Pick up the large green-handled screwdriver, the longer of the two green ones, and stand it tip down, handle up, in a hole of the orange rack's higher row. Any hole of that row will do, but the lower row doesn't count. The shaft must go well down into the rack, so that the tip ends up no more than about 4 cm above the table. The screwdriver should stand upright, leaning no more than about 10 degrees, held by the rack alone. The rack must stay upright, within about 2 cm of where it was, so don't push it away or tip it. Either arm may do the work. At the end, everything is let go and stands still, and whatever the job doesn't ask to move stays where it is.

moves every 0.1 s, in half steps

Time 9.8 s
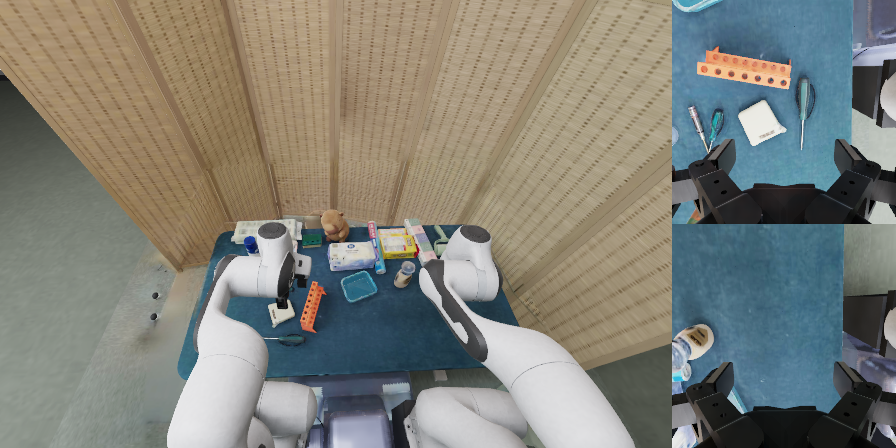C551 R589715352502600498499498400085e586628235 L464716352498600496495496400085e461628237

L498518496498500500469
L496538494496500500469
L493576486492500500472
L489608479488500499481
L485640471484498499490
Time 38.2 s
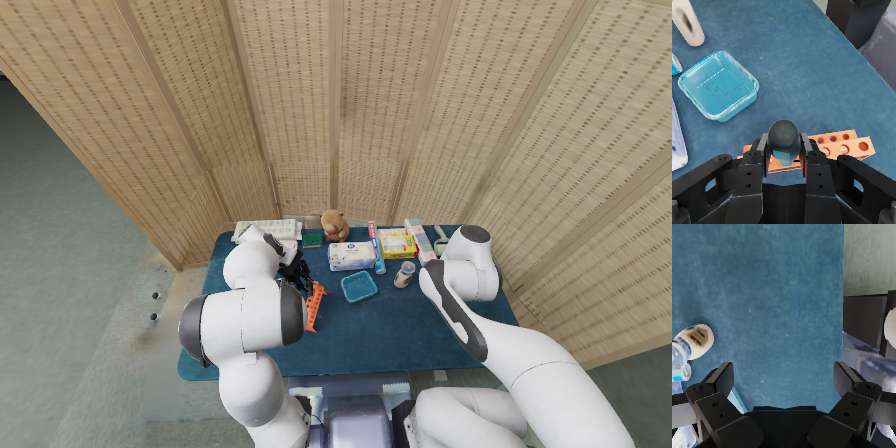C551 R589715352502600498499498400085e586628235 L479747376560577479463503407025e464624298

hold
hold
L500500500500500500519
L500500500500500500519
L498500500500500500519
L498500500500500500512
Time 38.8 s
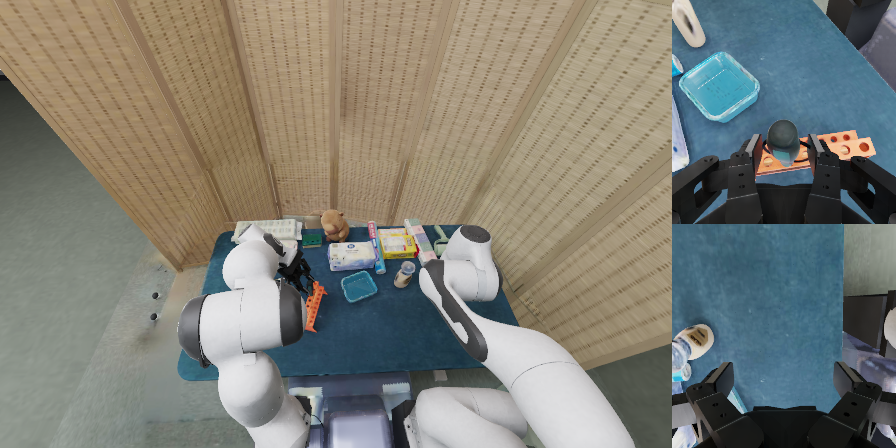C551 R589715352502600498499498400085e586628235 L480747376560577479463503407042e463624298

hold
L498502498
L498504498
L500504498
L500504498
L498504498
L498504498
L498504498
L494498500498500502510
L490492502498500502510
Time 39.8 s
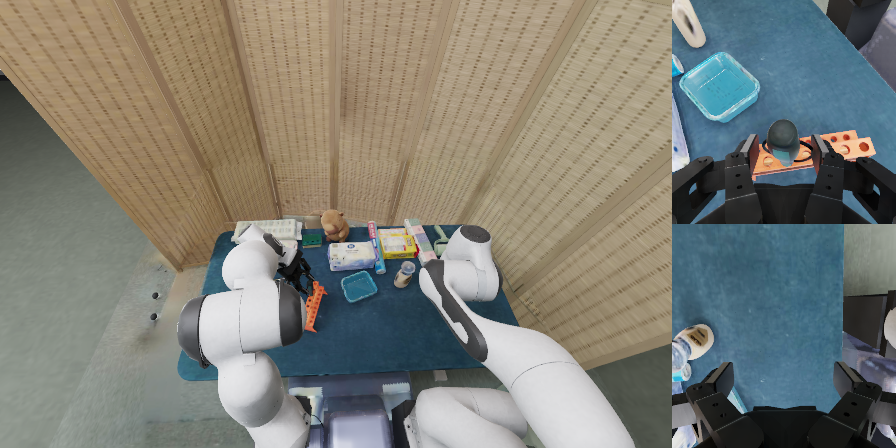C551 R589715352502600498499498400085e586628235 L479747376560577479463503407050e463624298

L480478505500500502508
L474462509
L467440514
L463420516
L467412514496498496500
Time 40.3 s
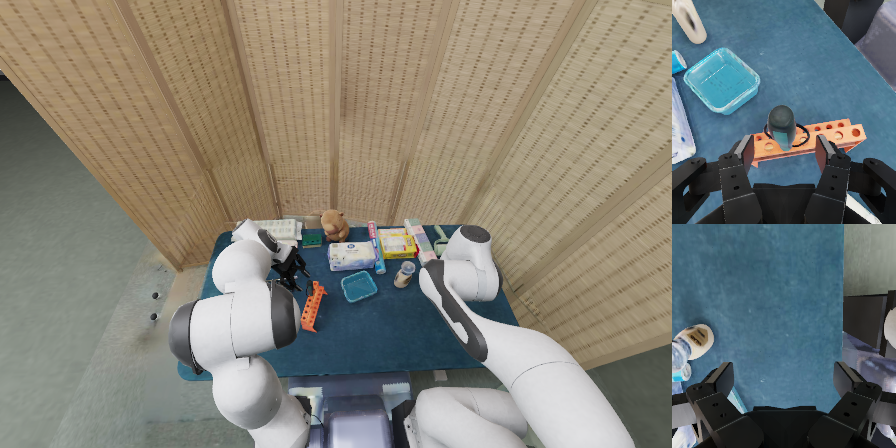C551 R589715352502600498499498400085e586628235 L474742378558579479462504408054e460623295

L471410511496498496500
L480424505494498496500
L486438501494498498500
L494458498494498498500
L498472496494498500500
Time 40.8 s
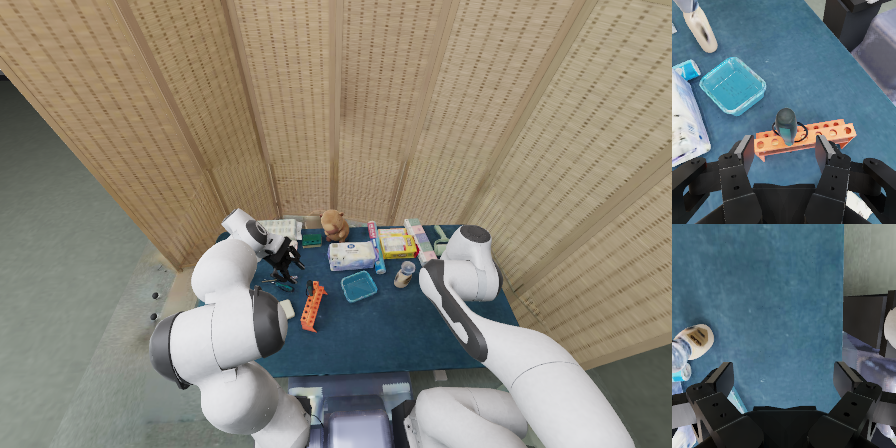C551 R589715352502600498499498400085e586628235 L470731380560578480462506408054e455622291

L500482494492498500500
L500486494492498500500
L500486496494498500500
L500486496494498500500
L500488498
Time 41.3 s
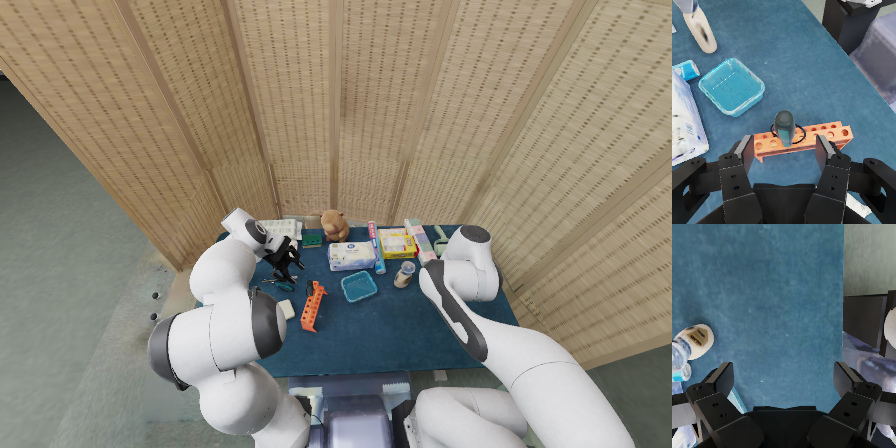C551 R589715352502600498499498400085e586628235 L470730379560578479463504407054e455622290

L500490498
L500494500
hold
hold
hold
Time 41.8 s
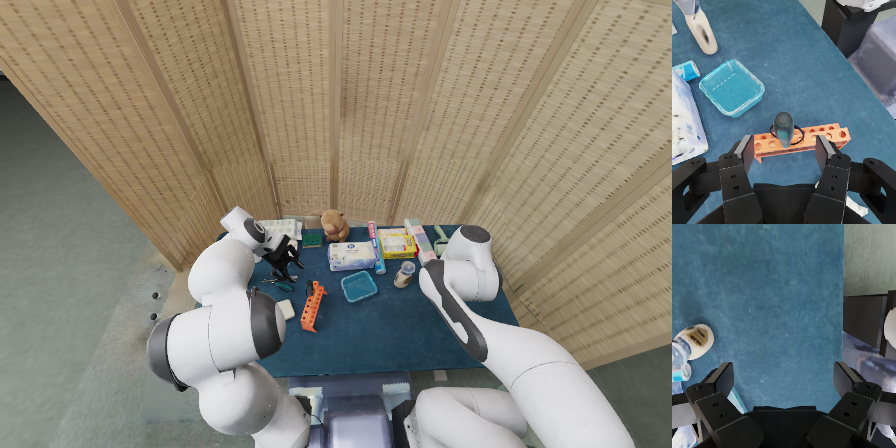C551 R589715352502600498499498400085e586628235 L470729379560577479463503407054e455622290

hold
hold
hold
hold
hold
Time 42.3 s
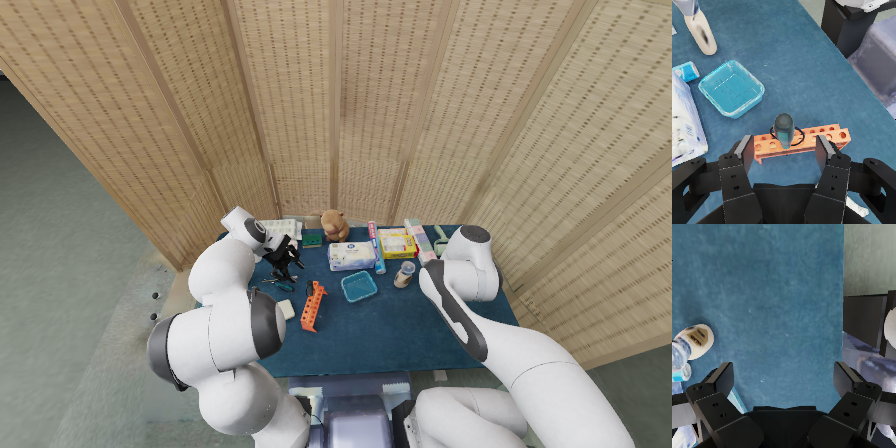C551 R589715352502600498499498400085e586628235 L470729379560577478463503407054e455622290

hold
hold
hold
hold
hold
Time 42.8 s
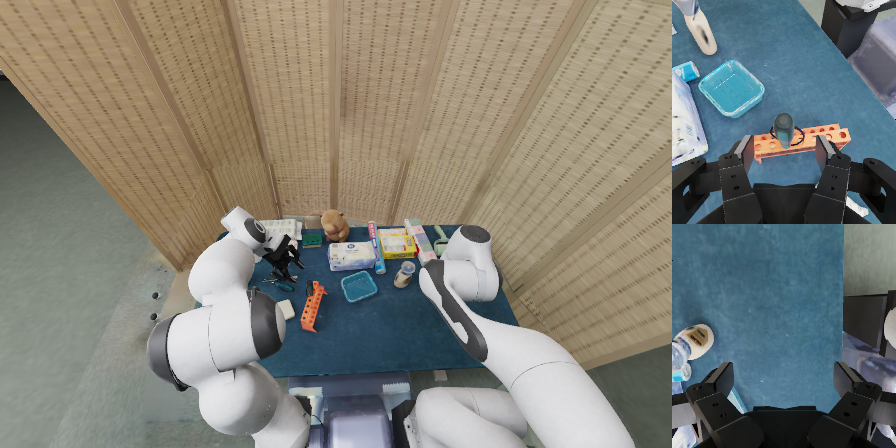C551 R589715352502600498499498400085e586628235 L470729379560577479463503407054e455622290

hold
hold
hold
hold
hold
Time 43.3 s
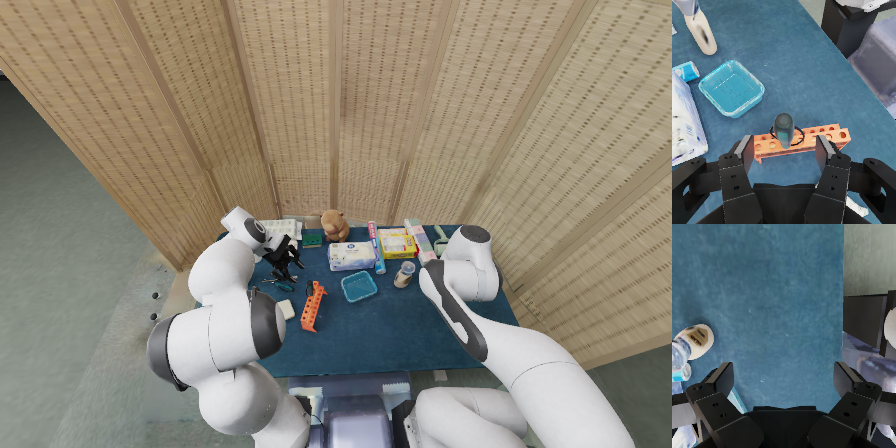C551 R589715352502600498499498400085e586628235 L470729379560577479463503407054e455622290

done
